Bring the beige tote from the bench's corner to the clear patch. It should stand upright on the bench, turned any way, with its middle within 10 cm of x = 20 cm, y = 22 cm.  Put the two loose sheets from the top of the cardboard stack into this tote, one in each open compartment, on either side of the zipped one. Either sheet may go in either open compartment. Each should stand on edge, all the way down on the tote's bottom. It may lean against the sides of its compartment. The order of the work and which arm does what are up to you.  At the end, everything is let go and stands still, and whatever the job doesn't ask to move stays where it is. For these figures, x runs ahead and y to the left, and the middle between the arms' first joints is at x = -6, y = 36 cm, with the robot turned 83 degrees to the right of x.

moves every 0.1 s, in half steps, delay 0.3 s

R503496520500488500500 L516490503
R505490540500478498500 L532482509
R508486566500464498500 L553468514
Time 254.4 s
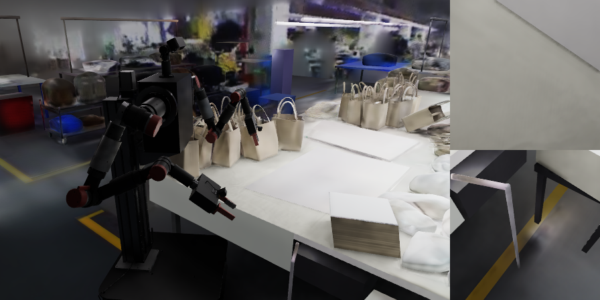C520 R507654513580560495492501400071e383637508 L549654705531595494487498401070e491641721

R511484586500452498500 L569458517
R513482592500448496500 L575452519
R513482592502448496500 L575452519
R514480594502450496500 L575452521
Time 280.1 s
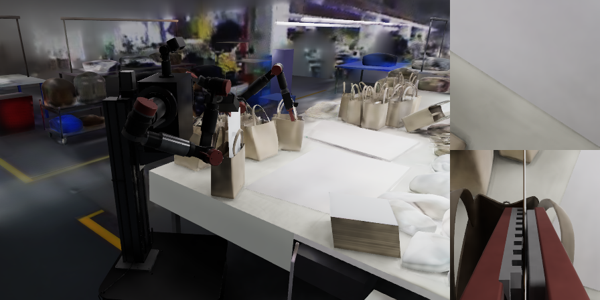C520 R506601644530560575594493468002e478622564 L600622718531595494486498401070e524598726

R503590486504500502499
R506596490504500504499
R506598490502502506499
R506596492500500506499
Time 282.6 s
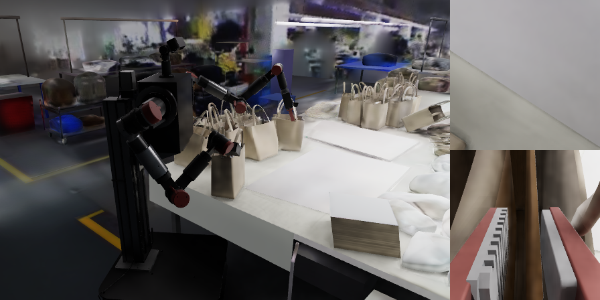C520 R506645635525556579595502468013e449650537 L600622718531595494486498401070e524598726

R431486463542488496515
R425498467544488500500
R429498469542488500500
R449500478530492501500
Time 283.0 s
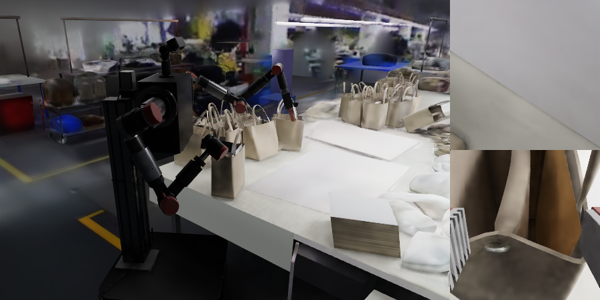C520 R495638626520540590597506476050e438652527 L600622718531595494486498401070e524598726

R467500485520496503500
R486498493510498502500
R496502498
hold
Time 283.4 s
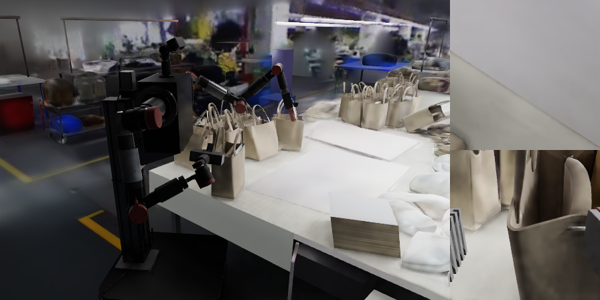C520 R484637622514517598598510484049e419653517 L600622718531595494486498401070e524598726

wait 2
R507504522500498502494
R514508546502496504494
R517510569504496506500
R519514585504496506500
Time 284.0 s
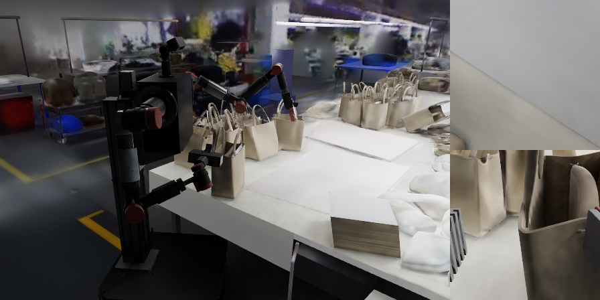C520 R485638623514516598598511484047e418653518 L600622718531595494486498401070e524598726

R513512582
R509510572
R506508550
R503504532
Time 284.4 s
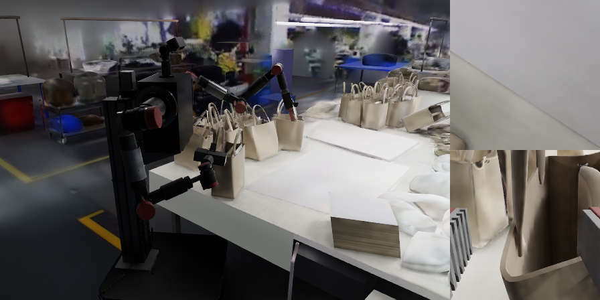C520 R488641638511514598598515487045e423654528 L600622718531595494486498401070e524598726

R501502516500500500460
R500500504500500500460
R502500500500500500465
R500500500500500500477
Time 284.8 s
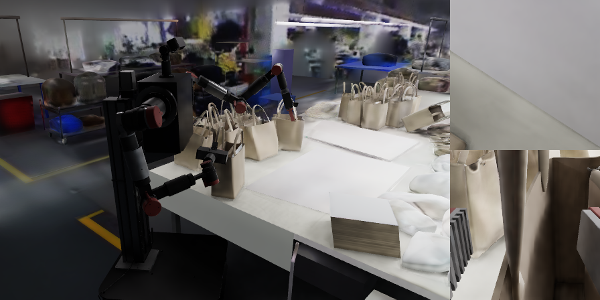C520 R489642646511514598598516487035e425653534 L600622718531595494486498401070e524598726

R500500500500500500489
R500500500500500500493
R500500500500500500493
R500500500500500500493
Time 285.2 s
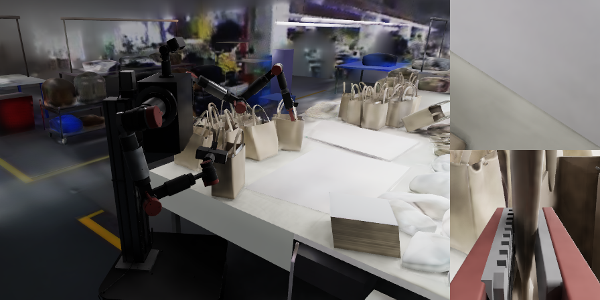C520 R488642646510514598598516488008e425653534 L600622718531595494486498401070e524598726

R500490500
R500480500
R500478500
R500476500
R500484500
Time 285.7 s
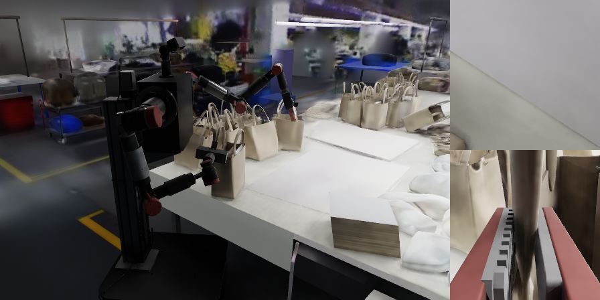C520 R488642646510515598598516487008e425653535 L600622718531595494486498401070e524598726

R500494500
hold
hold
R500498502502498498495
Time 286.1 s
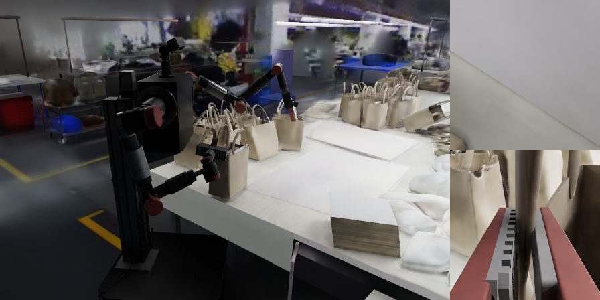C520 R488639646510515598598517487006e426653535 L600622718531595494486498401070e524598726

R498498502506496494495
R496498504512492492495
R496496504514490491495
R494498508510482496495
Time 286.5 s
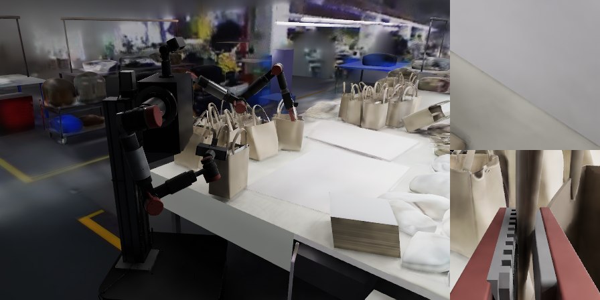C520 R488638646509513599598514489006e427653535 L600622718531595494486498401070e524598726

R488500512506472498495
R489500514502468498495
R489500514500466498495
R490504512500468500495
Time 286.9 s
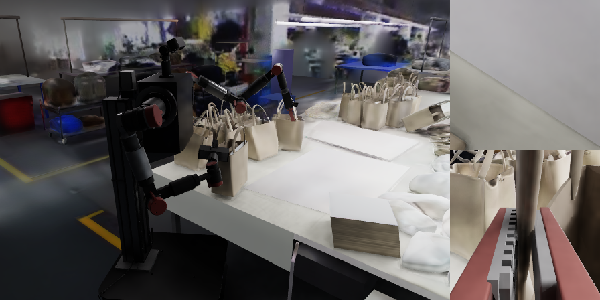C520 R487639648496506600599511503006e433653536 L600622718531595494486498401070e524598726

R490508512500472500495
R496518508500484500495
R500520502
R498518500498500500495
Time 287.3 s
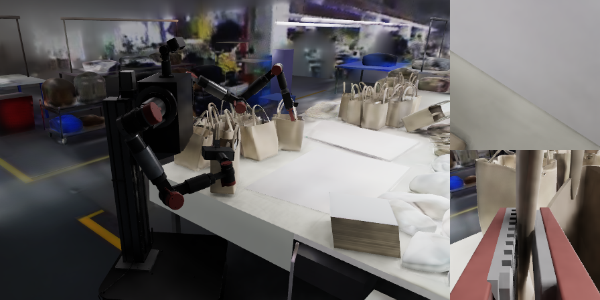C520 R484640650473507596596512526006e446650538 L600622718531595494486498401070e524598726

R498512500
R500506500
hold
hold
